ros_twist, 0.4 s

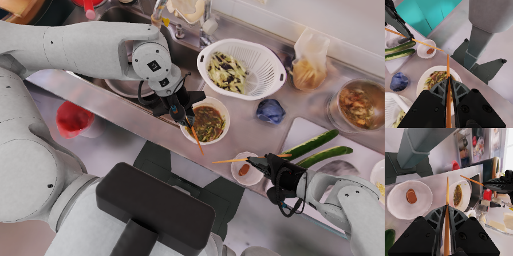R 241 -155 164, 10 71 -70, 22 67 71, 6. L 253 48 184, -22 -47 -86, -68 70 -21, 6. Camera 116 -25 802, 21 10 -97, 45 -90 0

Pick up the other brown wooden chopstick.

right_twist: {linear: {x: -0.017, y: 0.041, z: -0.028}, angular: {x: 0.12, y: 0.15, z: -0.10}}
right_gripper: {position: 0.000}
left_twist: {linear: {x: -0.009, y: 0.058, z: -0.020}, angular: {x: -0.09, y: 0.14, z: 0.13}}
left_gripper: {position: 0.000}
